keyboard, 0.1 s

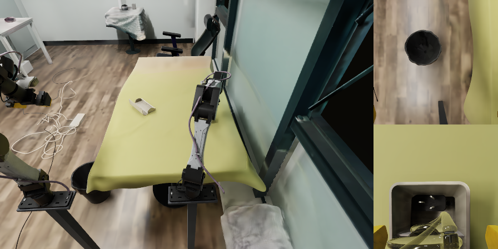R 111 694 981, -23 80 56, 93 2 36, 75. L -652 503 693, -1 89 46, 100 -2 6, 94. Camera 815, 0 66 75, 100 0 0

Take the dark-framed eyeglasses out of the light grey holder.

R> x6
